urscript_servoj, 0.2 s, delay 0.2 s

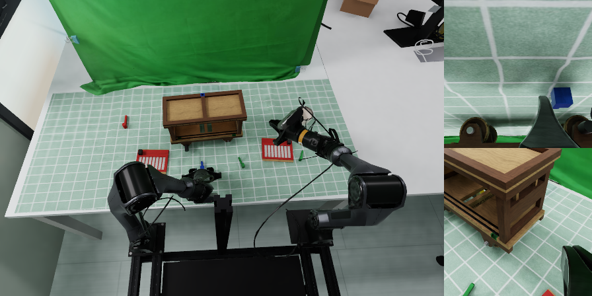R joints -1 81 -32 -72 -39 42, 345 -171 178, 69 59 -42, 67 -74 7, 0. L joints -66 99 -33 73 38 48, 231 101 29, 64 3 -76, -4 100 1, 39. Camera -170 45 951, 48 -3 -88, -5 -100 1
servoj([-0.0134, 1.4187, -0.5529, -1.2591, -0.6756, 0.7320]) # right
rq_move(255) # right
servoj([-1.1534, 1.7222, -0.5827, 1.2793, 0.6715, 0.8365]) # left
rq_move(156) # left

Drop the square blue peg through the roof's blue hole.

servoj([-1.1203, 1.7630, -0.5890, 1.3553, 0.6470, 0.7661]) # left
rq_move(152) # left
